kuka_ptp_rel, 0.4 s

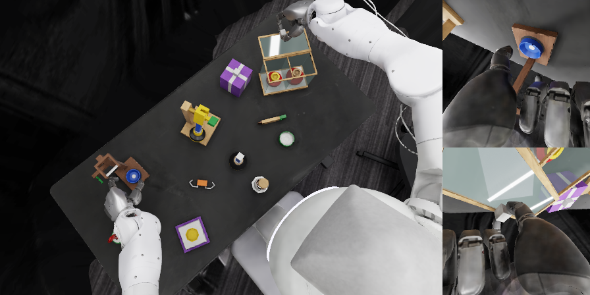R joints 93 -44 -40 39 -57 8 3, 610 -474 135, 9 15 -98, -84 54 0, 27, tips -44 -79 198, -43 -112 197, -22 -77 98, -3 -78 93, 16 -85 82. L joints 91 -43 -45 69 -38 -30 -12, 597 302 64, 35 -35 -87, 73 68 2, 72, tips -58 53 200, -59 136 199, -28 75 100, -8 77 94, 9 86 86. Camera 335 103 996, 14 -13 -98, -69 -72 0

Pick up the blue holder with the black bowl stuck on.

R: PTP_REL {A1 0.64, A2 -0.43, A3 -0.14, A4 0.72, A5 -0.13, A6 0.10, A7 -0.17}
R: GRIP(40.0)
R: SET_thumb({thumb_x -2.7, thumb_y 5.3, thumb_z 1.7})
R: SET_index({index_x -2.5, index_y -6.7, index_z 1.7})
L: GRIP(73.6)
